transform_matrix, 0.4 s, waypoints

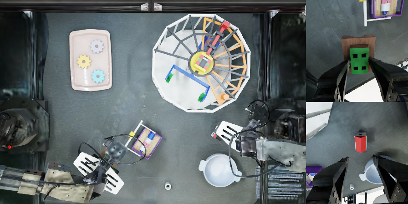R -24 -246 113, -2 8 -100, -52 -85 -6, 43. L -114 150 127, 1 -3 -100, -59 -81 2, 34. Camera 113 0 897, -3 -1 -100, 0 -100 1
right matrix: 0.851 -0.524 -0.017 -0.024 -0.521 -0.850 0.080 -0.246 -0.057 -0.059 -0.997 0.113; gripper: 0.043
left matrix: 0.806 -0.591 0.005 -0.114 -0.591 -0.806 -0.032 0.150 0.023 0.023 -0.999 0.127; gripper: 0.034

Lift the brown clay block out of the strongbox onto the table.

right matrix: 0.852 -0.523 -0.017 -0.024 -0.521 -0.850 0.079 -0.246 -0.055 -0.058 -0.997 0.113; gripper: 0.044
left matrix: 0.784 -0.621 0.008 -0.147 -0.621 -0.784 -0.013 0.225 0.015 0.005 -1.000 0.091; gripper: 0.023
